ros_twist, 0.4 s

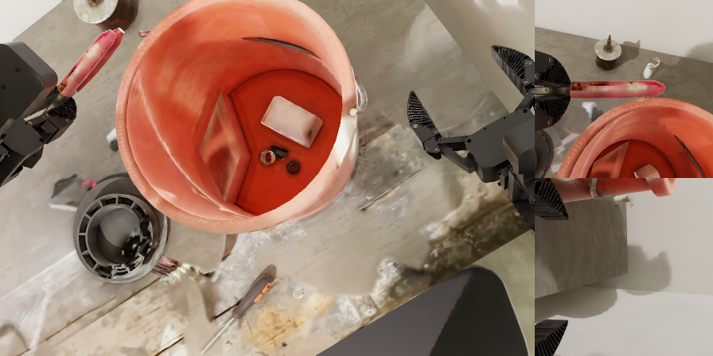R 477 -221 148, 95 15 -27, 16 -99 1, 105. L 564 234 312, 49 -8 -87, -82 -38 -43, 9. Camera 284 -104 855, 19 21 -96, -30 -92 -26

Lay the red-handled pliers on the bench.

right_twist: {linear: {x: 0.000, y: 0.000, z: 0.000}, angular: {x: 0.00, y: 0.00, z: 0.00}}
right_gripper: {position: 0.105}
left_twist: {linear: {x: 0.047, y: 0.101, z: -0.036}, angular: {x: 0.11, y: -0.25, z: 0.04}}
left_gripper: {position: 0.000}
